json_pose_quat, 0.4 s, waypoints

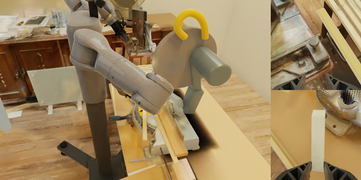R 155 20 83, 12 54 -83, 61 -70 -37, 11. L 246 466 213, 49 -26 -83, -47 -88 0, 19. Camera 24 -890 793, 17 79 -59, 98 -21 0
{"right": {"position": [0.155, 0.020, 0.083], "rotation": [0.250, -0.910, -0.298, -0.145], "gripper": 0.011}, "left": {"position": [0.246, 0.466, 0.213], "rotation": [0.071, 0.928, -0.230, 0.284], "gripper": 0.019}}

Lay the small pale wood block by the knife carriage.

{"right": {"position": [0.168, 0.048, 0.088], "rotation": [0.254, -0.797, -0.493, -0.239], "gripper": 0.000}, "left": {"position": [0.232, 0.344, 0.203], "rotation": [0.120, 0.867, -0.406, 0.263], "gripper": 0.018}}
